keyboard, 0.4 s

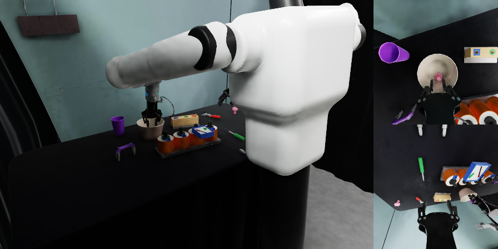R 176 359 1109, -37 88 30, -81 -15 -57, 71. L -167 450 1090, -11 96 28, 95 1 33, 32. Camera 525, 0 39 92, 100 1 0

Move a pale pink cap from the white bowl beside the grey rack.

L> f2 s1 x1
